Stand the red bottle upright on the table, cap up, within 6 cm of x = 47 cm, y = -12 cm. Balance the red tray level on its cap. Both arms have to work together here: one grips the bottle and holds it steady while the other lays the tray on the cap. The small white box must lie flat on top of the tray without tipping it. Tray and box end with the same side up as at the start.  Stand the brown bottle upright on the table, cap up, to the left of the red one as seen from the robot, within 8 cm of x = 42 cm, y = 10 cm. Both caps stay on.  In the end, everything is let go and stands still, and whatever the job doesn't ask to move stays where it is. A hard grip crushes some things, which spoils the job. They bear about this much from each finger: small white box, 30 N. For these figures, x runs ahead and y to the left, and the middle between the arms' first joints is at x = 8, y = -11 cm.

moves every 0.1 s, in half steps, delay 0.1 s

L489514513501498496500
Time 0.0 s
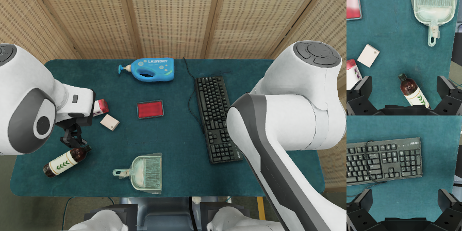C568 R556644295500600497503497400085e557557180 L430643294502600496504496400085e433556178

L475528525502496494500
L461546538503492488500
L449566548501490486500
L442578554498490482500
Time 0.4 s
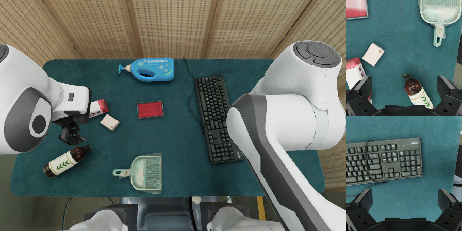C568 R556644295500600497503497400085e557557180 L426645298505600500507500400085e432555181

L458568541497492486500
L461568545498492484500
L461564549498492482500
L454564557501490481500
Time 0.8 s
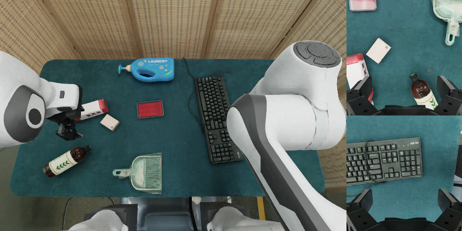C568 R556644295500600497503497400085e557557180 L419654304511599502512500401085e430552191

L460552547500492485500
L456556551500492485500
L456560556500492485500
L450566562500492483500
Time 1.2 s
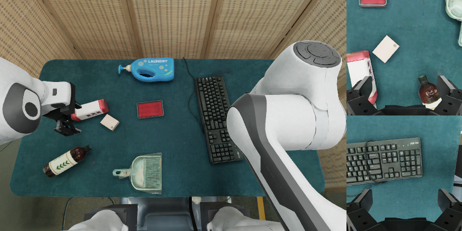C568 R556644295500600497503497400085e557557180 L413661310518598504517501401085e428550202

L459556550499494487500
L455560553499492487500
L456562558500492485500
L449568564502490484500
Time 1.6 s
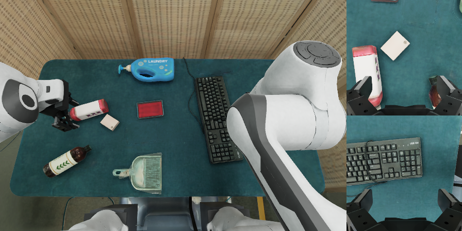C568 R556644295500600497503497400085e557557180 L407668316525597506521501402085e426549214

L458558552501494487500
L455564553501494487500
L454566557501492486500
L450566560502492484500
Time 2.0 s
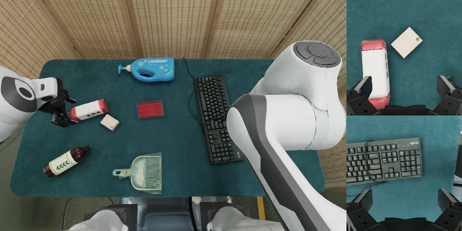C568 R556644295500600497503497400085e557557180 L401675323531595509526501403085e424551226

L454560551500492489500
L456558547500494489500
L464550542500494489500
L470544538502496490500
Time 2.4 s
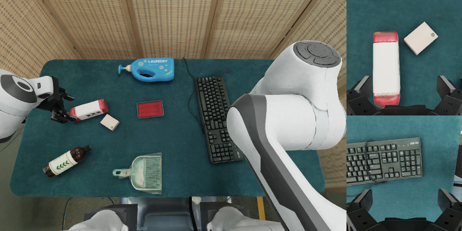C568 R556644295500600497503497400085e557557180 L395682329535593512530501405085e422554238

L472538532502496490500
L478532528502498490500
L483526521499498491500
L486524518498500493500
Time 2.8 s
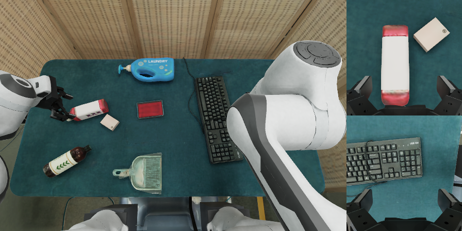C568 R556644295500600497503497400085e557557180 L391685332537592514532501405085e421556244

L488522519500500494500
L490524520501500492500
L489524517501500492500
L490524515500500494500
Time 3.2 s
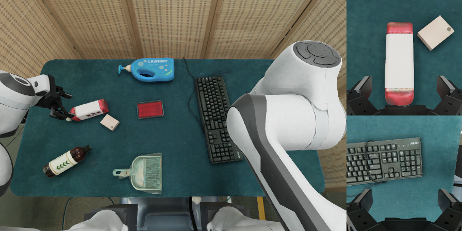C568 R556644295500600497503497400085e557557180 L390687334538591514533501406085e420558247

L492522514
L497518512
L500514511
L501512509
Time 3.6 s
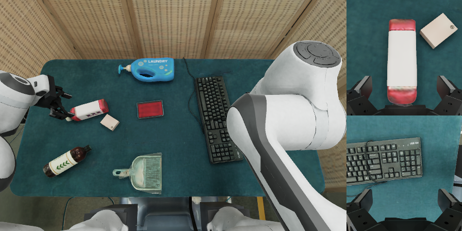C568 R556644295500600497503497400085e557557180 L389688334538591514533500406085e419558249

L502512507500500494500
L502512507500500494500
L500512506
L500510506
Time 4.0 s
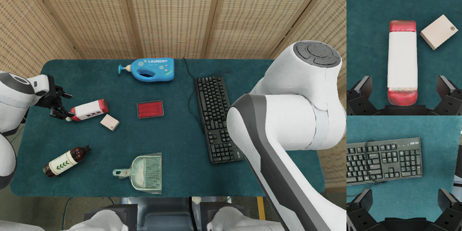C568 R556644295500600497503497400085e557557180 L389689335540591514533500406085e419559250

L500506504
hold
hold
L501496498
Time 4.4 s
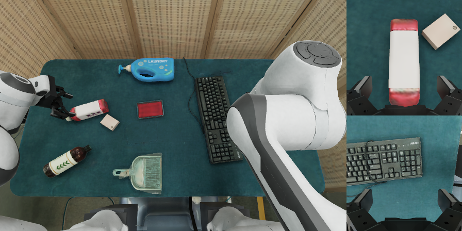C568 R556644295500600497503497400085e557557180 L389690336541590514533499406085e419560251

L501496498
L501496498
L501496498
L501496498
L501496498
L501496498
L501496496
L501496496
L501496496
L501496496
L501496496
L501496496
L501496496
L501498496
L501498496
L501500496
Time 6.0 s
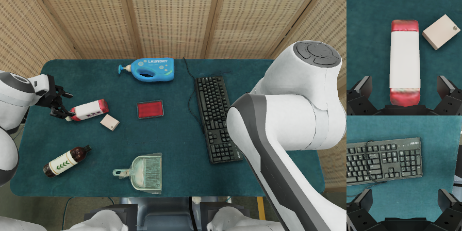C568 R556644295500600497503497400085e557557180 L389689336541590514533500406085e419560251

L501502496
L501502496
hold
hold
hold
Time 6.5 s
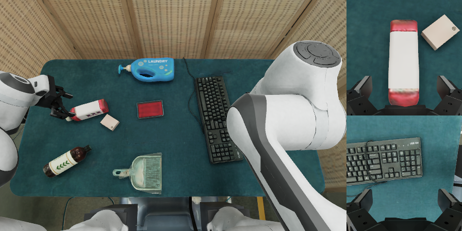C568 R556644295500600497503497400085e557557180 L389689335541590514533499406085e419560251

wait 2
L507518503
L513534505
L522558515
L525576525
L521586528
L513578527
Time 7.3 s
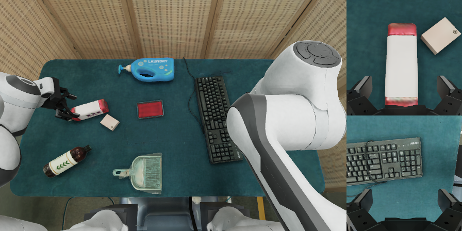C568 R556644295500600497503497400085e557557180 L393695336542590515533500406085e419561253

L508570524
L503560525
L502552529
L500546528
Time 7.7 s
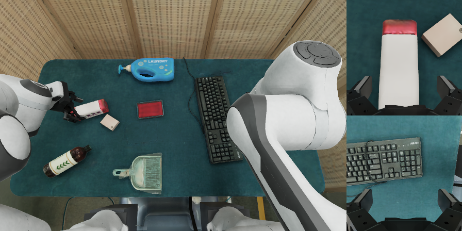C568 R556644295500600497503497400085e557557180 L396702336541590514533499406085e419564257

L500544528
L500542528
L498540527
L498536521
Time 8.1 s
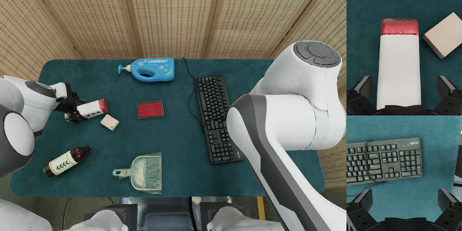C568 R556644295500600497503497400085e557557180 L397704337541590514533499406085e419565259

L498534516
L497532514
L494528515
L494526515
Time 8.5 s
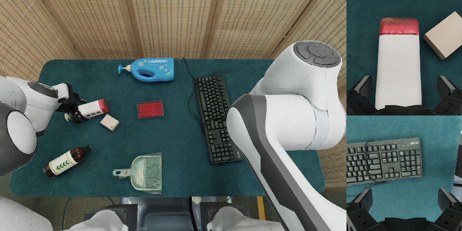C568 R556644295500600497503497400085e557557180 L397706337541590514533499406085e419565260

L494526515
L494524515
L494524515
L495522513
L497518514
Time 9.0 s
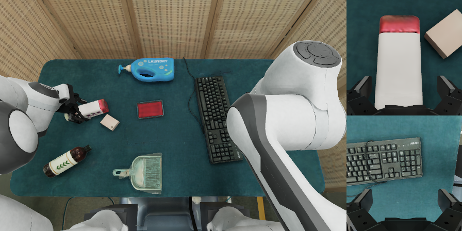C568 R556644295500600497503497400085e557557180 L397708337541590514533500406085e419566261

L496510511
L497502507
L499496504
L500494500
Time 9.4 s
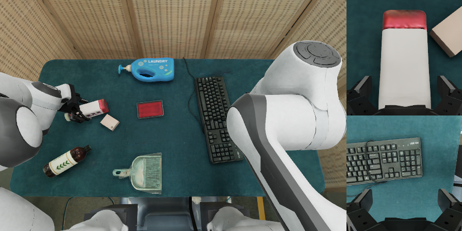C568 R556644295500600497503497400085e557557180 L397710339540590514533500406085e419568263

L501494498
L501494496
L501494496
L501494496
L501494496
L501494496
L501494496
L501494496
L501494496
L501494496
L503496497
L504496495
L504498495
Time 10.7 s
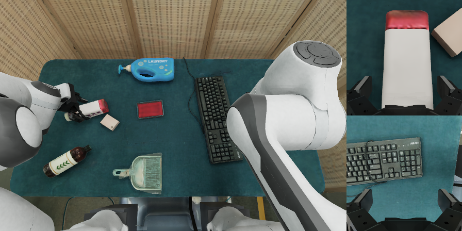C568 R556644295500600497503497400085e557557180 L396709339540590514533500406085e419568263

L502500494
L502500494
L501500496
hold
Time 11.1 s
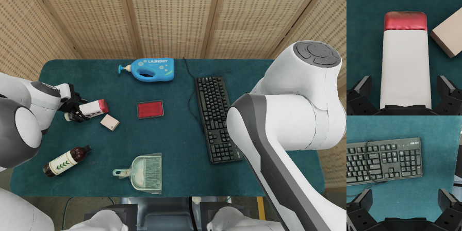C568 R556644295500600497503497400085e557557180 L397709338541590514533500406085e419568263

hold
hold
hold
L500500500500502500460
L500500500500502500460
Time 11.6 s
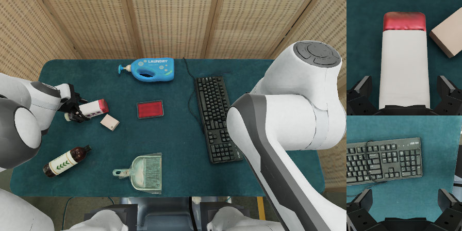C568 R556644295500600497503497400085e557557180 L397709338541590514533500406085e419568263

L500500500500502500460
L500500500500502500460
L497500501500502500460
L498502499500502500460
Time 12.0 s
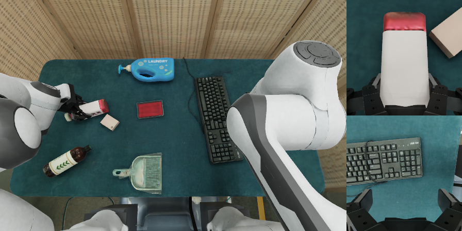C568 R556644295500600497503497400085e557557180 L397709338541590514533500406053e419568262

L497502501500502500460
L497502501500500500460
L497502501
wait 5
L497480501497498503490
L497458501493496506490
L498424499480486512490
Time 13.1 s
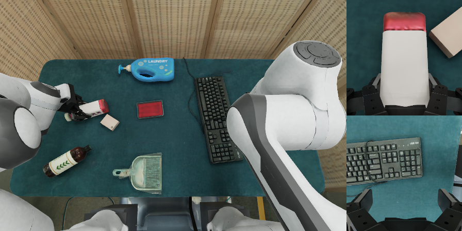C568 R556644295500600497503497400085e557557180 L397708338541590513533499406053e419567261

L500390500470476516490
L507366503464470520490
L513356505463468524490
L533366498463466524490
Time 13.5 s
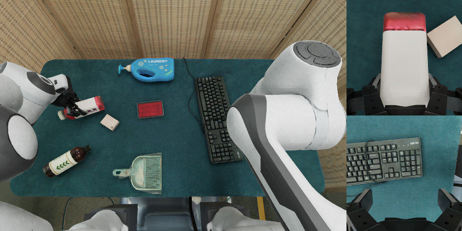C568 R556644295500600497503497400085e557557180 L396694337532595501544486411053e422562255

L549382489462466526490
L570420480462468526490
L582450477463470524490
L570474480470476521490
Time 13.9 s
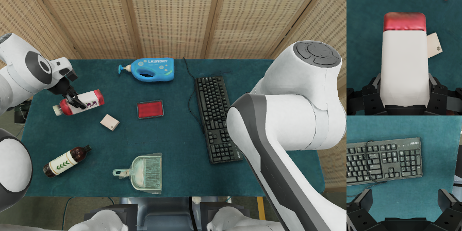C568 R556644295500600497503497400085e557557180 L405680335523596487559475423053e427557248

L570488480472476521490
L571494479471476523490
L560492483475478520490
L571494483472478521490
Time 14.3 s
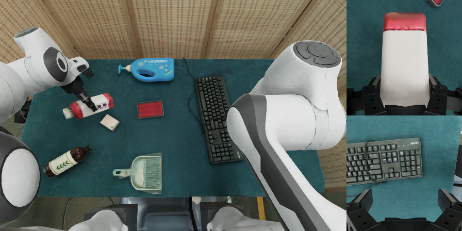C568 R556644295500600497503497400085e557557180 L416680330519595475569469435053e430557247

L575494485471478525490
L564496491473480524490
L570500491473480524490
L575504491471478525490
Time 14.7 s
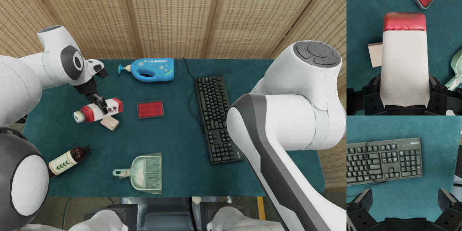C568 R556644295500600497503497400085e557557180 L427679326516592464578466447053e433557248

L561506494473482524490
L567506494471482525490
L574508493468480526490
L564506495473482524490
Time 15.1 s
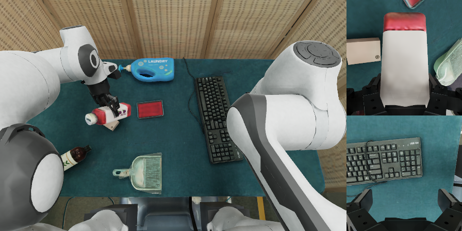C568 R556644295500600497503497400085e557557180 L437680321513587452585465461053e437559252

L575508495471480525490
L582506494469476524490
L575506495473478519490
L586506495473476519490
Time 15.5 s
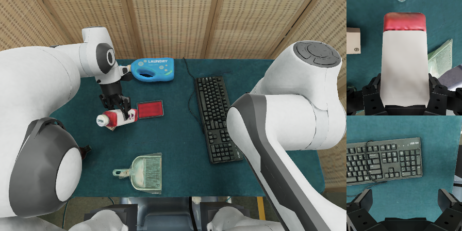C568 R556644295500600497503497400085e557557180 L447680318510580440591469474053e441563257

L593508494470474521490
L584506494474476518490
L591506493473476519490
L596508491470476521490
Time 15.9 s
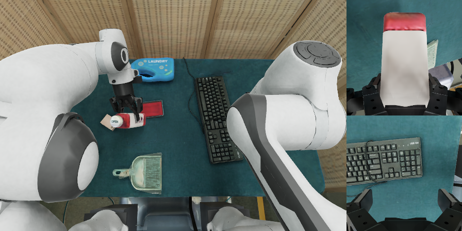C568 R556644295500600497503497400085e557557180 L458681315511572431596474487053e445567261

L585506493473478519490
L590506490470478521490
L596508491468476522490
L585506493473478519490
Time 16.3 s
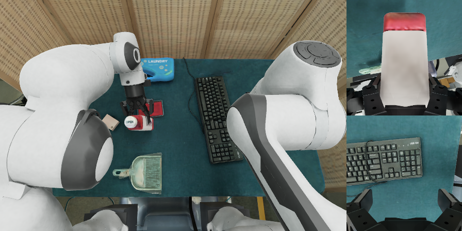C568 R556644295500600497503497400085e557557180 L469681311514562423598480502053e449572266

L590510490471476519490
L596510486470476521490
L586508489473478519490
L585522493473482519490
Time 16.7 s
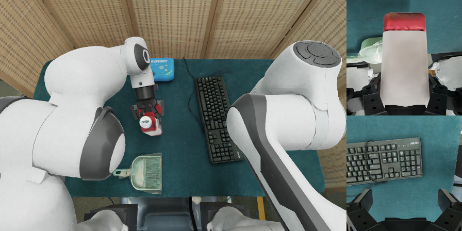C568 R556644295500600497503497400085e557557180 L480682308518552417598489515053e452577270

L580532499476484516490
L575536502479484515490
L559532504482488512490
L541532505487492510490
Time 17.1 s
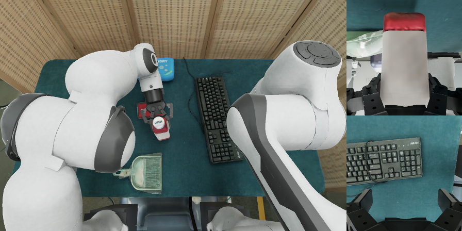C568 R556644295500600497503497400085e557557180 L489687307522545414597495522053e455582274

L529530507493496508490
L523528507495496507490
L523522507495496507490
L523520507498496506490
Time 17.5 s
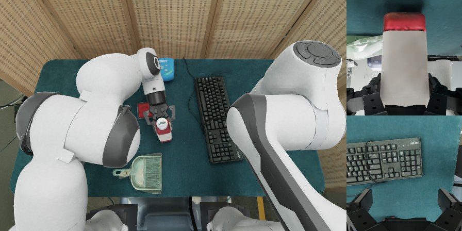C568 R556644295500600497503497400085e557557180 L489691307522543413597497523053e456586276

L523520507498496506490
L523522507498498506490
L521520502498498506490
L518520498
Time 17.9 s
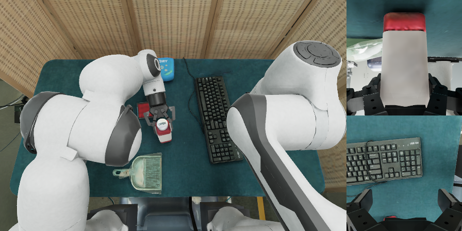C568 R556644295500600497503497400085e557557180 L489693306522543412597498523053e456588277

L518518498
L518514498
L517512500
L517512500
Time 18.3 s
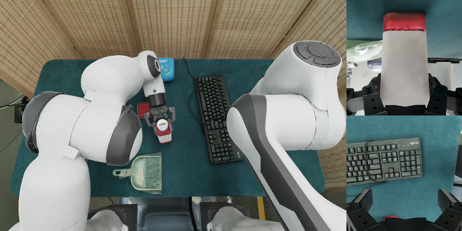C568 R556644295500600497503497400085e557557180 L489693306522542412597498523053e456588277

L517512500
L517512500
L517512500
L517510500
L513510501
L507510503
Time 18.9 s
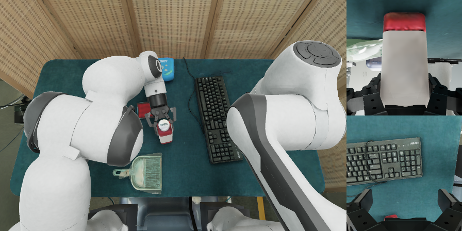C568 R556644295500600497503497400085e557557180 L491693306522542412597500524053e457588277

L503510503
L500510504
L500510504
L500510504
R500500500500500500460 L501506503500500500533
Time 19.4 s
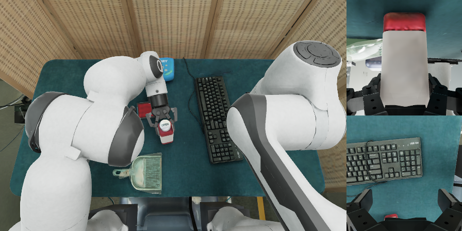C568 R556644295500600497503497400085e557557180 L491694306521542412597500524053e457588277

R500500500500500500460 L500500500500500500533
R500500500500500500460 L500500500500500500533
R500500500500500500460 L498500499500500500527
R487508510499500502460 L490490520500500500515
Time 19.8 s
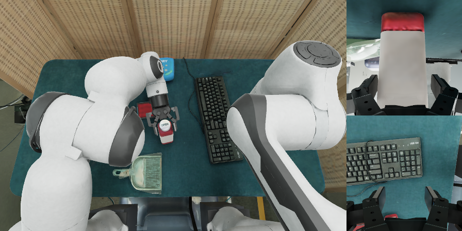C568 R556644295500600497503497400044e557557180 L492694305522542412597500524082e458589277

R473518519500500504460 L483478543
R452532535500498506467 L474468567506500500500
R432548546498498510482 L462460586512498498500
R429554549496498509500 L456460584513498499500
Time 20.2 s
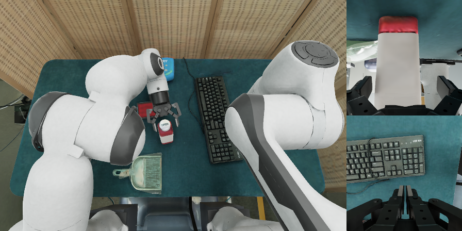C568 R552645298498600499505499400001e558556182 L492692312522545413597498524085e457590278

R427560553496500509500 L448468572520498497500
R426560557496500511500 L443478557527500498500
R429552556496502511500 L444488543529502497500
R425550559496502511499 L440490532535504494500
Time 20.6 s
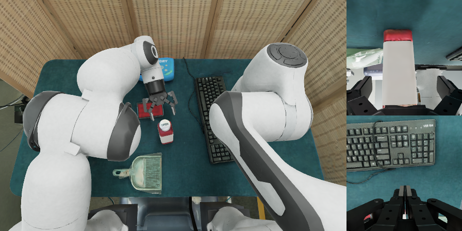C568 R543653304494600499507499400001e558552192 L489691323526554420596494527085e455589279

R424550562496500511499 L434488525537504493500
R427548559496500509499 L430486513536504495500
R424552560496500509499 L422486506538504496500
R422554562496500511499 L420488501538504496500
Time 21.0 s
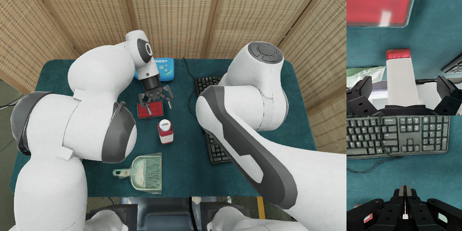C568 R533658311489599498509499400001e557550203 L484692330530566431595486528085e453585276

R428550557496502511499 L422490495536506497500
R425552559496500511499 L421492492538506498500
R424554560496500511499 L423494493538506498500
R428552557496498509499 L426494490536506497500
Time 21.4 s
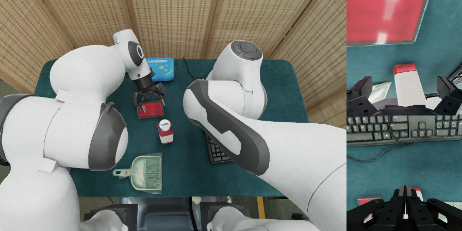C568 R524665318484599498509499400001e555549215 L478694335533577445594479527085e450578271

R424554560496498509499 L426494490538506498500
R424556562497498512499 L428494493538506496500
R427554559497498512499 L433492491536506495500
R426556561497496512499 L435492491537504493500
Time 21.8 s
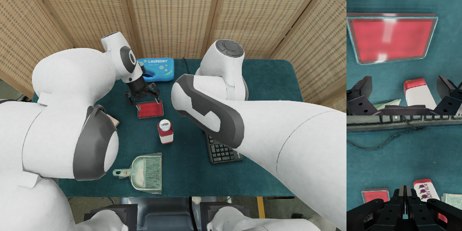C568 R514671324480598497509499400001e552550227 L470697338533585460594474522085e448572267

R424558562497496512499 L438492493538502491500
R427554559499496513499 L443492492536502491500
R424556562499496513499 L446490489533502492500
R424558562499496513499 L451490489532502491500
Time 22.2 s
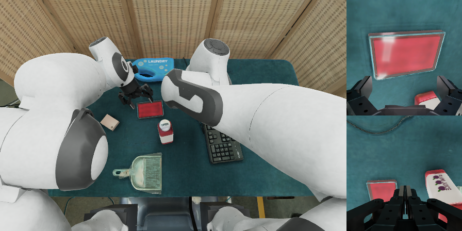C568 R505677331476597497511499401001e549553238 L463699341535590476593469518085e445568263

R427556559499496513499 L457488489527502491500
R427562559499496513499 L460486486522504494500
R430564558499496513499 L465486486517504494500
R436562554500496511499 L471484486515504495500
